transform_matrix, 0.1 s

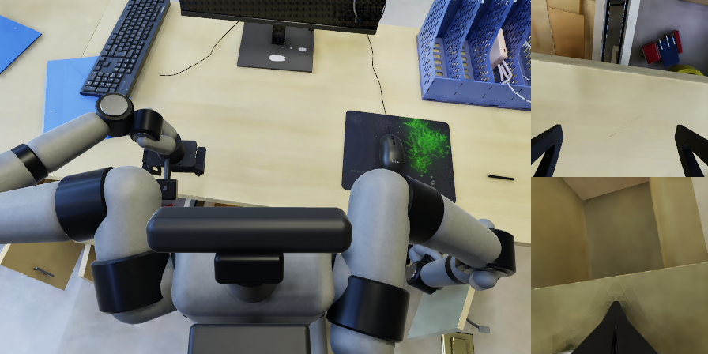R 275 -458 -171, 80 -26 -54, 39 91 14, 0. L 309 185 74, 2 2 -100, 2 100 2, 89. Camera -113 -9 859, 46 -1 -89, -1 -100 1
right matrix: -0.452 0.391 0.802 0.275 0.322 0.910 -0.262 -0.458 -0.832 0.139 -0.537 -0.171; gripper: 0.000
left matrix: -1.000 0.016 0.021 0.309 0.016 1.000 0.016 0.185 -0.021 0.016 -1.000 0.074; gripper: 0.089

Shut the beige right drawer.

right matrix: -0.370 0.460 0.807 0.214 0.351 0.874 -0.337 -0.459 -0.860 0.159 -0.485 -0.173
